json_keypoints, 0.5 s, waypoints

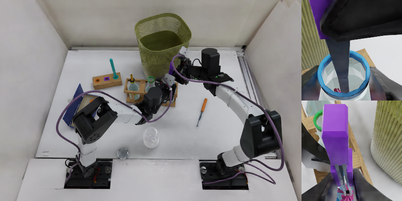R 375 -72 231, 39 87 -31, 91 -41 1, 15. L 379 -72 150, 87 -49 -8, -49 -87 0, 42. Camera -167 14 940, 50 1 -87, 0 -100 -1
{"right": {"points": [327.4, -175.9, 268.2, 358.7, -64.7, 231.2, 390.9, -79.2, 231.7]}, "left": {"points": [274.7, -13.1, 159.5, 363.4, -99.1, 150.1, 394.2, -44.8, 150.3]}}

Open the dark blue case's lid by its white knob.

{"right": {"points": [326.6, -176.1, 308.8, 365.4, -68.2, 271.9, 383.6, -76.5, 272.2]}, "left": {"points": [273.0, -12.3, 147.7, 365.1, -91.3, 132.1, 388.4, -50.2, 133.4]}}
